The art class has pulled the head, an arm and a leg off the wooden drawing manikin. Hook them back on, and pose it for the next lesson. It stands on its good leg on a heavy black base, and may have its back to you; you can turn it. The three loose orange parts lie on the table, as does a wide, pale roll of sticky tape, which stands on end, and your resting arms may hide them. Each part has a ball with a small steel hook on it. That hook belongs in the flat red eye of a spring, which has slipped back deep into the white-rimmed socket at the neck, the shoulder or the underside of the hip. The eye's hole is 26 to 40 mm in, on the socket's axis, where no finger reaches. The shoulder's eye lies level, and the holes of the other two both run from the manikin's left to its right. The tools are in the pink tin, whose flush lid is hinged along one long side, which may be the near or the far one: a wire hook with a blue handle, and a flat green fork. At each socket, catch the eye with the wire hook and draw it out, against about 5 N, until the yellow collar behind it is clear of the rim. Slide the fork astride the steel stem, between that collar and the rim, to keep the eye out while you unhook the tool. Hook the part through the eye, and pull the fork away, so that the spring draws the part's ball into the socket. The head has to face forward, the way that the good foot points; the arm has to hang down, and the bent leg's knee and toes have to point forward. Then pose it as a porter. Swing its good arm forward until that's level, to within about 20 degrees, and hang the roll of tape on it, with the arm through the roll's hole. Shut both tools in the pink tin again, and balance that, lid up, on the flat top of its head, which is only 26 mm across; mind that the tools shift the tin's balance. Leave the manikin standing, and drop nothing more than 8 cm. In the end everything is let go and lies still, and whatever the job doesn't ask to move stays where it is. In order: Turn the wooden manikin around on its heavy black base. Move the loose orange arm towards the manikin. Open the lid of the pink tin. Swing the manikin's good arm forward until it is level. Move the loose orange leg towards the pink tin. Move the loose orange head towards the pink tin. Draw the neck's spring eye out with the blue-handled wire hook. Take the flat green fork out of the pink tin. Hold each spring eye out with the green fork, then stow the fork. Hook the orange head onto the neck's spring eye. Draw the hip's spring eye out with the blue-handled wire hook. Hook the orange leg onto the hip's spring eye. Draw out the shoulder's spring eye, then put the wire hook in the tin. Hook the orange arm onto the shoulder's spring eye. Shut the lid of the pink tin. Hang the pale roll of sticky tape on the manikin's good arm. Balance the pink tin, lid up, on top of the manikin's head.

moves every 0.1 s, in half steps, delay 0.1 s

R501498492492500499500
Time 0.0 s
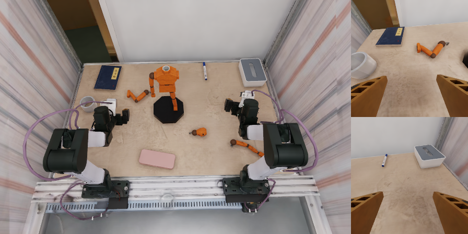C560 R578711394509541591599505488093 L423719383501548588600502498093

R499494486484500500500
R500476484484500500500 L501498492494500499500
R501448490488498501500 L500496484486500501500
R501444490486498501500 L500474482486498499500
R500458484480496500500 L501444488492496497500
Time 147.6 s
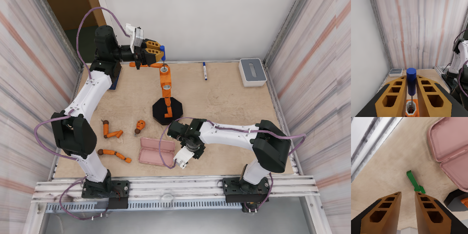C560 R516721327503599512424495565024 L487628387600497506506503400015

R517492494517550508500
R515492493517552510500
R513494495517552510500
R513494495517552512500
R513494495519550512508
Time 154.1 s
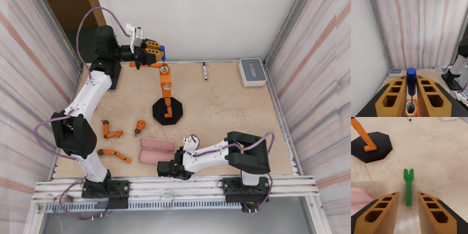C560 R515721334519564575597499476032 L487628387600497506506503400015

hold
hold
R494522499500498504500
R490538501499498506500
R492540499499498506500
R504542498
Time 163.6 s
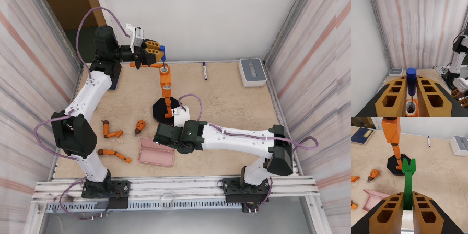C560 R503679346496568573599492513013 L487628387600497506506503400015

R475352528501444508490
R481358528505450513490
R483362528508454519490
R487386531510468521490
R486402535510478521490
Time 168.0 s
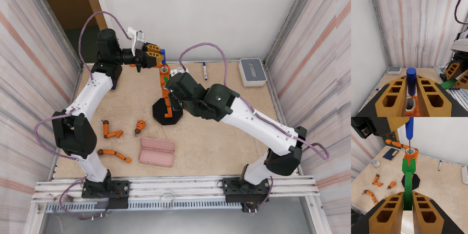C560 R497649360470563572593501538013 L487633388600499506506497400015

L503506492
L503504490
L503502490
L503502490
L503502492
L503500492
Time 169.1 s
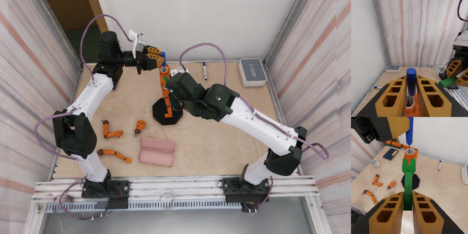C560 R497649360470563572593501537013 L487636388600499506506495400015

L499492494
L499492494
L500498496498500500490
L500504498
L500512500494500501490
L500516502492500501490
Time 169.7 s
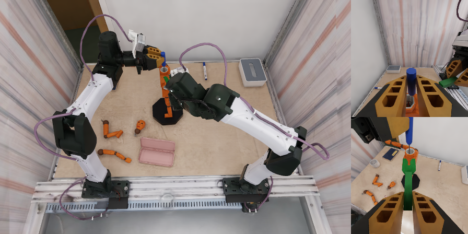C560 R497649360470563572593501537013 L487636388600499506506496400015

L502518502492500501490
L502524504490500503490
L502520504492500501490
L502518502492500501490
L502516502492500501490
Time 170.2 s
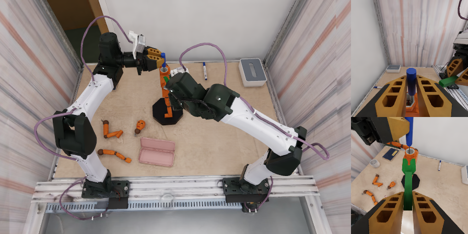C560 R497649360470563572593501537013 L487637388600499506506495400015

L502512502492500501490
L499510508494500501490
L497510514494500501490
L496508516494500501490
L496508520494498501490
L498508524
L498508524
L500508524
L500514524492500501490
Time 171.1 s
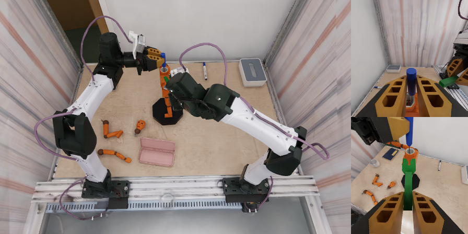C560 R497649360470563572593501537013 L487637388600499506506496400015

L500518524492500501490
L500518524492500501490
L498516522492500501490
L498516522494498501490
L496512518496496502490
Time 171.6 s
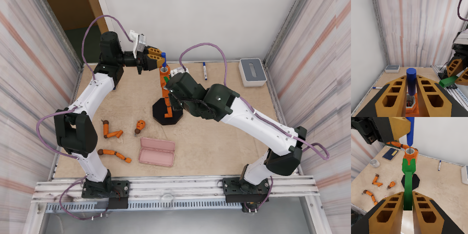C560 R497649360470563572593501537013 L488638389600499504504494400015

L497506510
L498498504
L498496504
L500496502
hold
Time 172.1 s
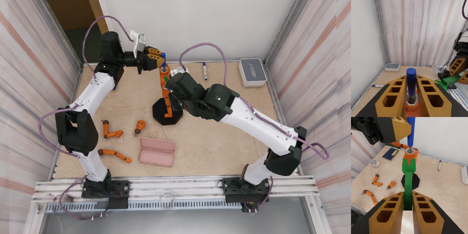C560 R497649360470563572593501537013 L487639390600500505505491401015

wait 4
R497498508 L500492500
R493498513500502500490 L498488500506498499490
R490496519 L498484498506498499490
R489490525500504502490 L498478498508498499490
R493486527502506504490 L499466494512498497490
R493486525502504504490 L497456490514498497490
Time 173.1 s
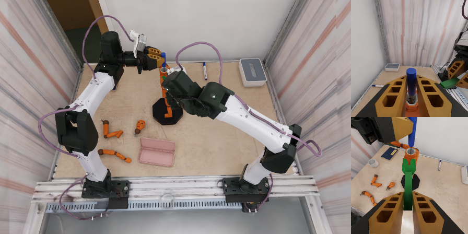C560 R495650363472564572593500536013 L487638390600500505505491401015

R496490522 L500448484519498496490
R494490520502504504490 L502440480520500496490
R495488514 L502444480520500496490
R495488512 L500438478522500496490
R497488512 L500434476525500494490
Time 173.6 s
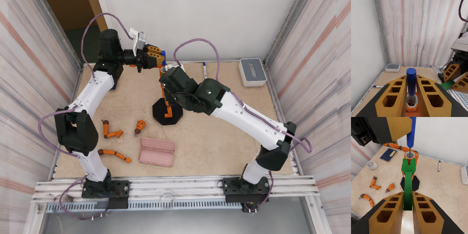C560 R494650365474564572594500534013 L487637390600500505505492400015

R499486512 L499430474525500494490
R497486512 L499434474525500494490
R497488510 L499430472527500495490
R497488510 L499426470529500493490
R497490512502502502490 L499422470529500493490
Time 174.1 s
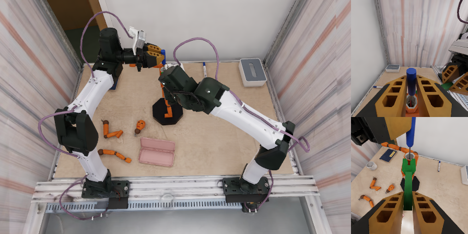C560 R494650366474564573594500534013 L487635390600500505505492400015

R497488514 L499418468531500493490
R497490512 L499418468531500493490
R501492508 L499422468531500493490
R503490506 L499428468529500493490
R503490506 L499430468529500493490
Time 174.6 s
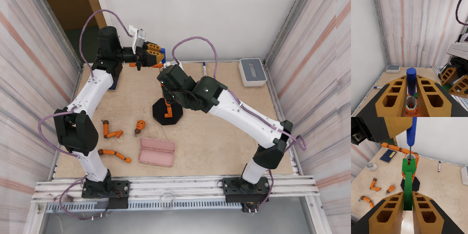C560 R493650367474563573594500533013 L487634390600500505505493400015

R504490504 L499430468529500493490
R502492504 L499430468529500493490
R502494502 L499432470529500493490
L497440474527502495490
L498452478520502496490
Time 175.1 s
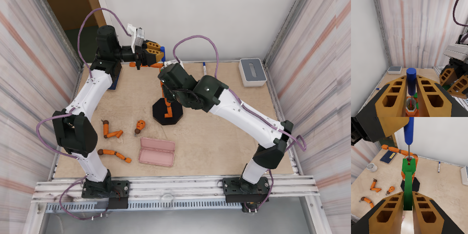C560 R493649368474563573595501533013 L487629389600499507507499400015

L498466484517504496490
L499480488510504497490
L499490492506502499490
L500500496
L502506498
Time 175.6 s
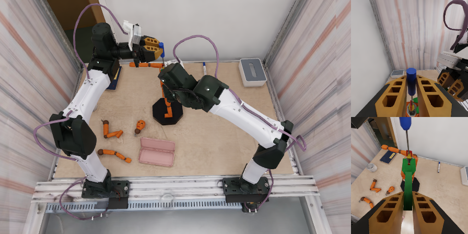C560 R493649368474563573594501533013 L487624387600496507507507400015

L502508500
L502508500
L500508500
L500508502
L500508502
L502508502
L502508502
L500508502
R498504500 L500508502
R498508502498500500490 L502508502
R498512502498500498490 L502508502
R498518504 L500508502
R498522504496500496490 L500508502
R496526504494500495490 L500508502
R496526504494500495490 L502508502
R496522502496500496490 L502506502
R498518500 L500506500
